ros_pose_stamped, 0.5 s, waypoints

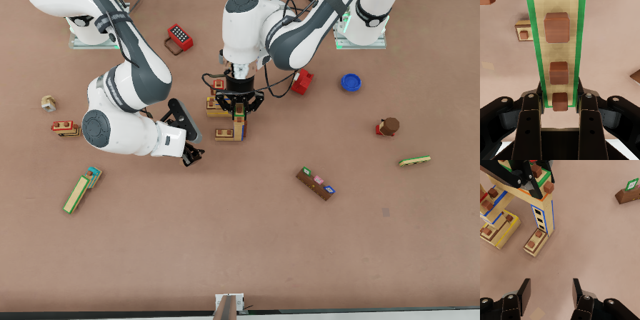R 550 -92 189, -25 44 -87, 87 49 0, 52. L 454 34 183, 28 0 -96, 4 100 1, 33. Camera 885 16 1050, -32 2 -95, 1 100 2
right_pose: {position: {x: 0.5498, y: -0.0924, z: 0.1893}, orientation: {x: -0.488, y: -0.834, z: -0.130, w: 0.225}}
right_gripper: {position: 0.0518}
left_pose: {position: {x: 0.4538, y: 0.0339, z: 0.1829}, orientation: {x: 0.022, y: 0.990, z: 0.001, w: 0.140}}
left_gripper: {position: 0.0325}

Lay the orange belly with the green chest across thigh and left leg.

right_pose: {position: {x: 0.5502, y: -0.0919, z: 0.1888}, orientation: {x: -0.489, y: -0.833, z: -0.130, w: 0.224}}
right_gripper: {position: 0.0512}
left_pose: {position: {x: 0.4550, y: 0.0323, z: 0.1817}, orientation: {x: 0.025, y: 0.991, z: 0.004, w: 0.133}}
left_gripper: {position: 0.0519}
